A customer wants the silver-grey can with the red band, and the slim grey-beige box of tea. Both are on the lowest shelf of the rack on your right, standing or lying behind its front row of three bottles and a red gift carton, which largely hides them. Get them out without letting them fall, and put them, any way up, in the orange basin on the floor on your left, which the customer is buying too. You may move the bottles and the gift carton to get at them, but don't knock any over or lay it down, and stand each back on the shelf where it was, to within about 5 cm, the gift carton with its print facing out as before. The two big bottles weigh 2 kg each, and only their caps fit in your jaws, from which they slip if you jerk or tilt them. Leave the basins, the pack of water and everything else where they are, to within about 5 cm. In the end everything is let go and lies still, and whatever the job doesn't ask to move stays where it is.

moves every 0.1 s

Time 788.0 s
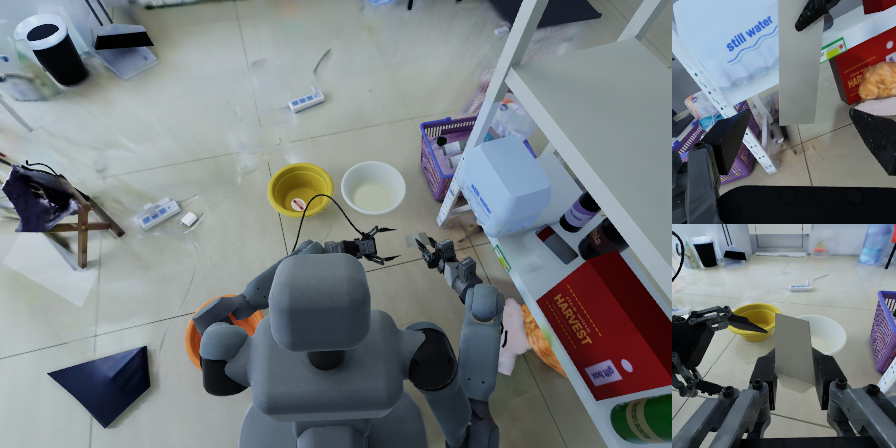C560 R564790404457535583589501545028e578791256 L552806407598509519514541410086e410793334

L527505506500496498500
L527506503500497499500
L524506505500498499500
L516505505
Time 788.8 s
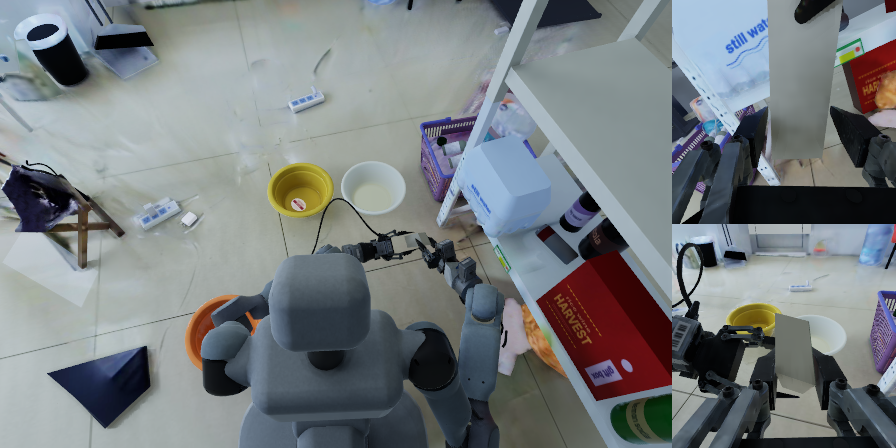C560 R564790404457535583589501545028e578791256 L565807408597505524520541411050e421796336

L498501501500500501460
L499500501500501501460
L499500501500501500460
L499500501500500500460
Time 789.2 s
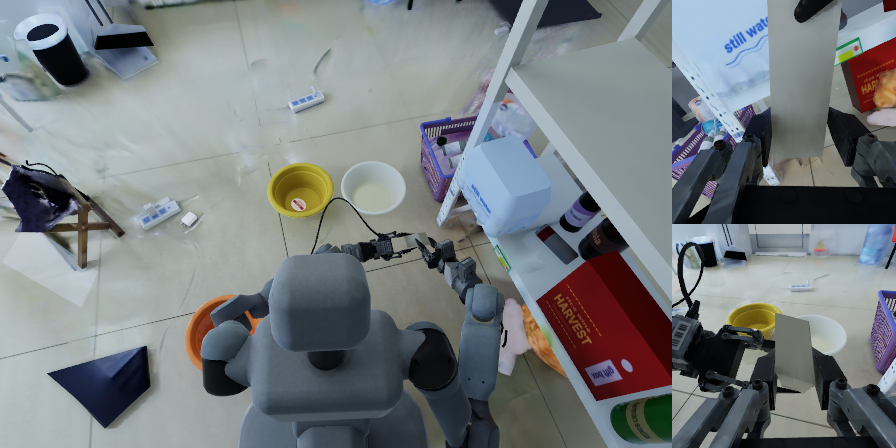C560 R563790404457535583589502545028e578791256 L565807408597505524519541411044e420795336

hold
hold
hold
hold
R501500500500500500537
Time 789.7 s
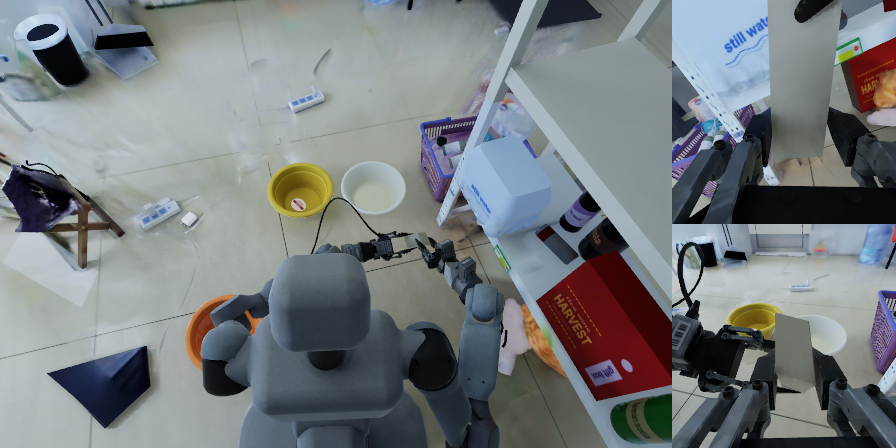C560 R563790404457535583589502545030e579791256 L565808408597506524519541411044e420795336

R501500500500500500537
R500500500500500500531
R500500500500500500512
hold
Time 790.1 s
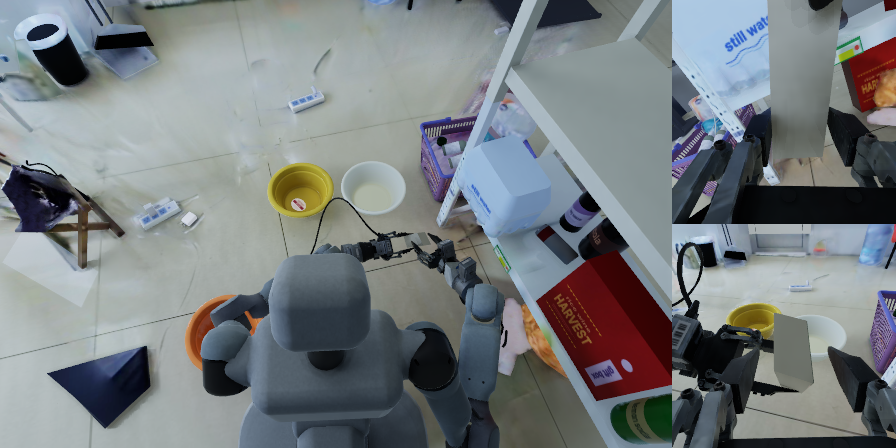C560 R564790404457535583589501545063e578791256 L565808409597506524520541411044e420795336

hold
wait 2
R501503493501500497500
R502506486502499495500
R505509482500499493500
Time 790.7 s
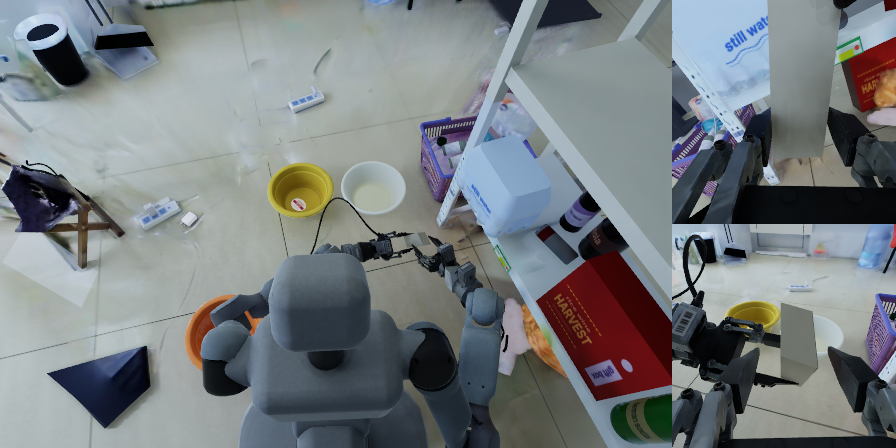C560 R564792400459536584589496546063e578788252 L565808409597506524520541411044e420795337

R509509484500500491500e506482478
R512508487500501488500e510480480 Le496495506
R515510488499501486500 Le495494508
R520508492498502484500 L493505498500500502490
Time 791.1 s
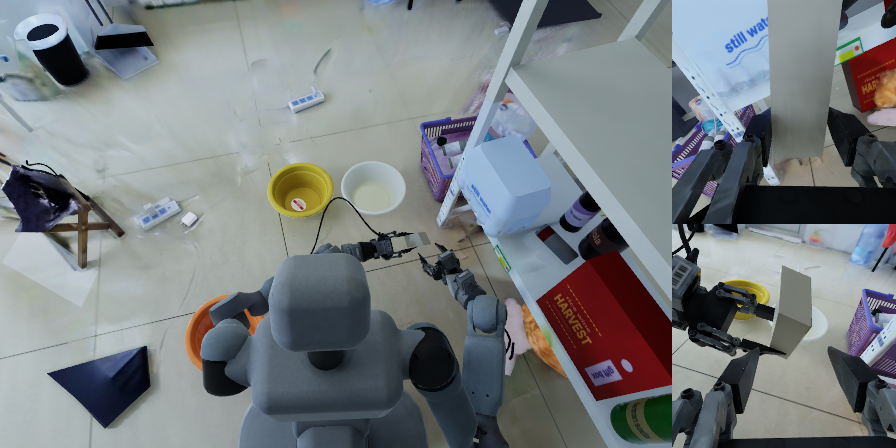C560 R570795396467543584587480544063e581782245 L565808409597506524519541411044e418794338

R525508494498503483500 L487507496499499502490
R528507497497503482505 L474512492497499504490
R532507498496503482505 L465515489495499506490
R536505500495504483505 L452519487494498508490
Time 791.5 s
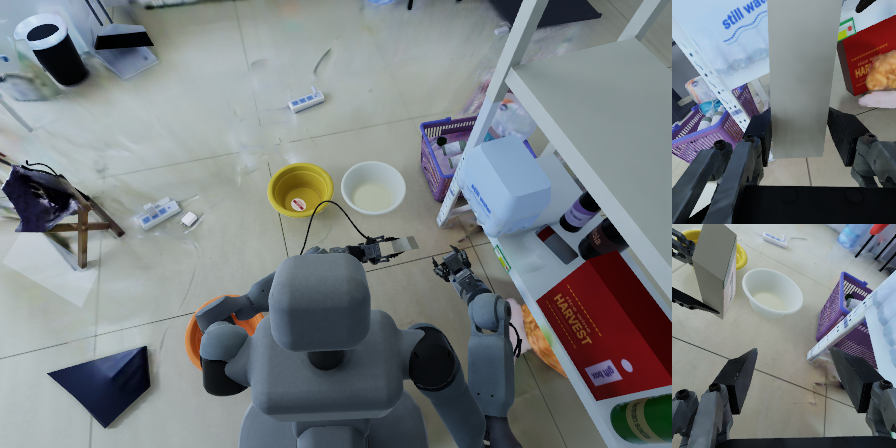C560 R583799395484554583581460542067e588776244 L552814406596515525518538409044e408792333

R539505501494505483500 L445521483494498509490
R542503502494505484500e530480508 L440524482493497511490
R543503502494505485500e530479510 L439523481493497511490
R547504502493505486500 L439522479493497511490
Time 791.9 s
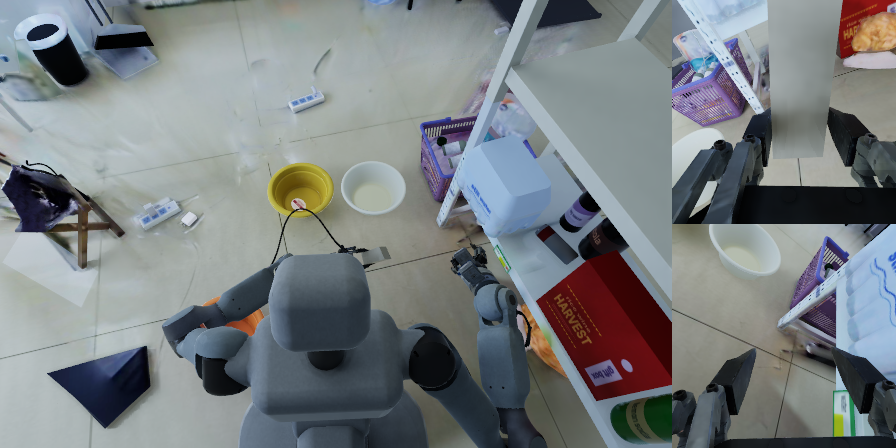C560 R601800396503562578573445541069e599769248 L526825400590534527517532407044e389785324

R547503502492506488500 L438523480493496511490e461480470
R550501502492506489500 L439522479493496511490e465479469
R550500501493505490500 L438523480493496511490
R552499501493505491500 L438522480493496512490
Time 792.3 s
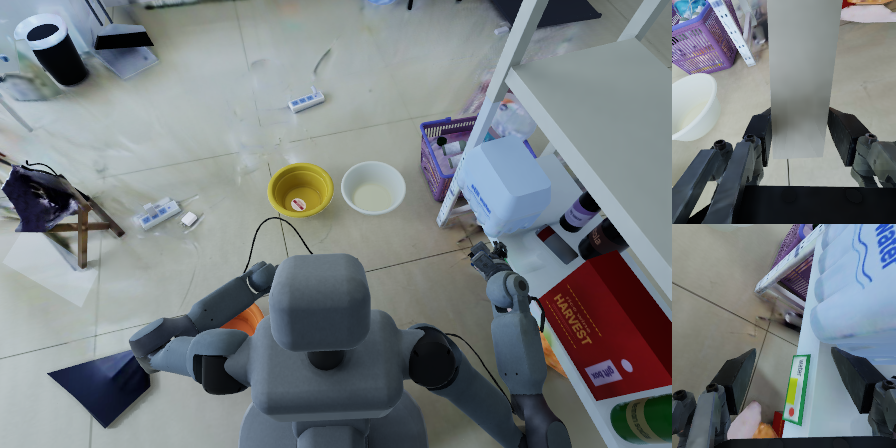C560 R621800397519568571567439542069e609761254 L499835393581552529517525405044e374775313

R552499501493505492500 L437523480492496512490
R552496501493505493500 L438522479492496512490
R551497500493505495500 L436523479493495512490
R549495502494505495500e515486518 L437521478493495512490e480469477
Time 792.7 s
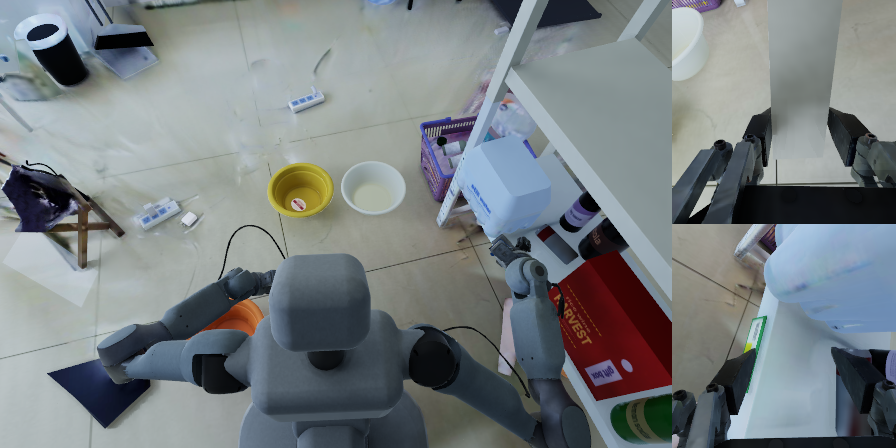C560 R640798398529573562564437544069e617755261 L471844385568569527519519404044e363761304

R548496502493506495500 L436522478492494512490e484470479
R543495503493506495500 L436521479492494512490
R541494504493507495500 L435522479492495513490
R535496504493508497500e493543540 L437521479493495512490
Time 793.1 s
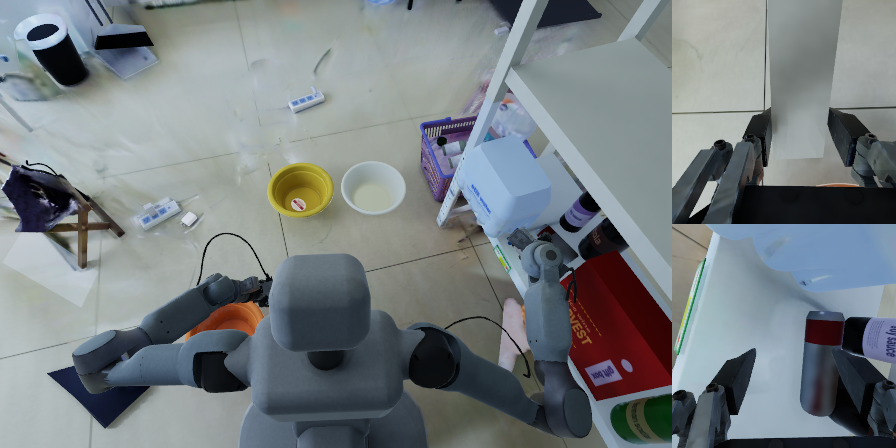C560 R659796398541576550562437546069e620756272 L445853377552582524523513404044e357749298

R525496509495507499500 L436521478493494512490
R522495509495506498500 L439521479493493512490
R520497506495506498500 L443519481494494511490
R514498506496505499500 L445519481494494510490
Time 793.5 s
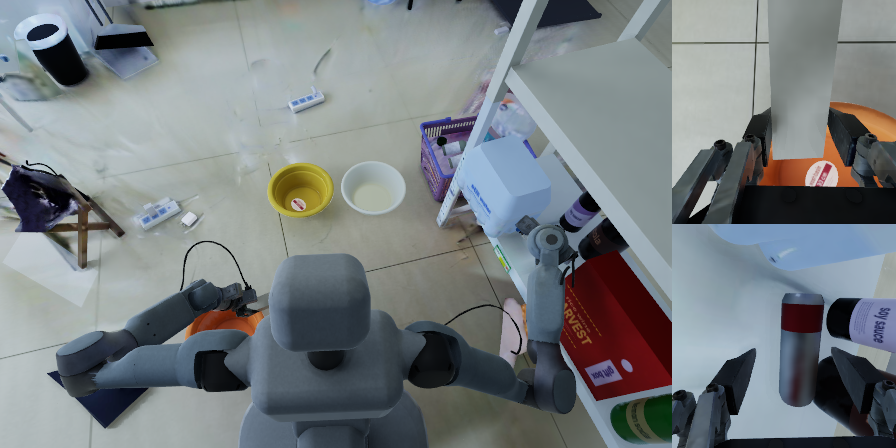C560 R668794401547578541564438545069e620764285 L421860370536591520529509405044e354739295

R511498504497504500500 L443520481494494511490
R506499503 L446520482494494511490
R503500501 L450521483495494511490
L455523485495494510490
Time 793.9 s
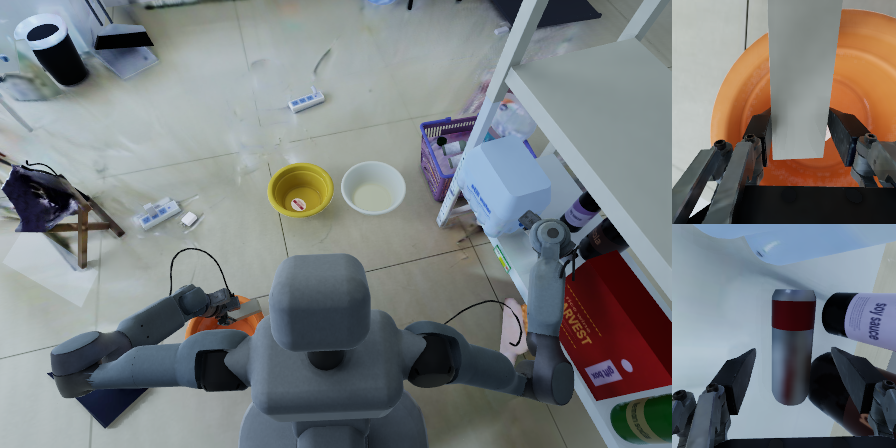C560 R670793402548579538566439544069e620764289 L400868364519597515535507407044e353736294

Re496507504 L458524486495494510490
Re496508504 L465527490496495509490
R498502500 L470529491496495509490
L476526493497495508490e505522499
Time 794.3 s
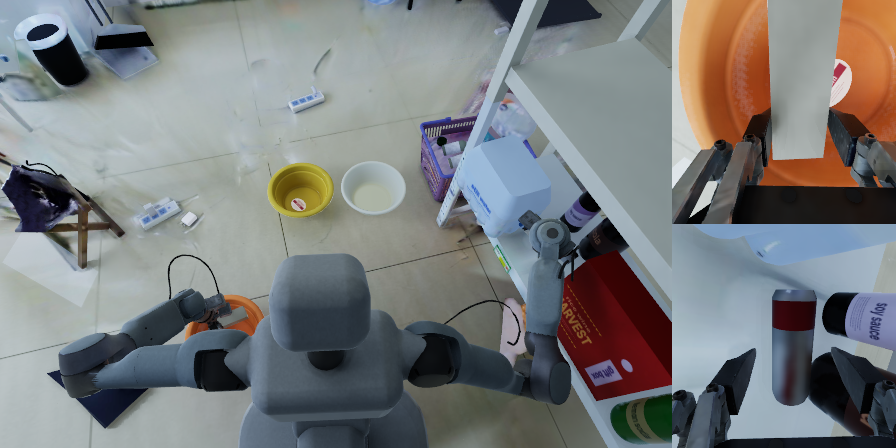C560 R670793402548579538566439544069e619766290 L387879361505599510540507409044e355742294

L482521496498496506490e505520499
L488515496498496504490
L491510497498497503490
Re497506504 L495505499
